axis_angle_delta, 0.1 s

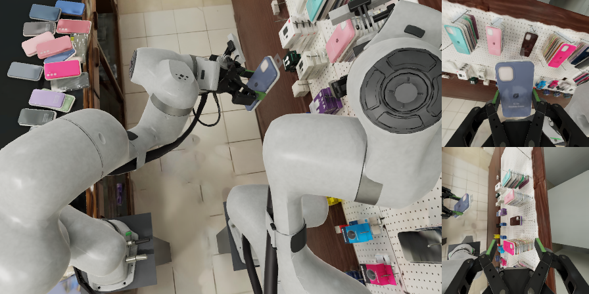R 179 -388 961, 48 -50 -72, 3 -81 58, 91. L 325 -254 681, 0 -90 -43, -97 -11 22, 75. Camera -83 -30 1423, 31 -12 -94, -15 -99 8

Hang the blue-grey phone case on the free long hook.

right position: 0.0 0.0 0.0
left position: -3.1 -9.3 2.5; rotation: -0.48 -0.80 -0.35 13.8; gripper: 3.5
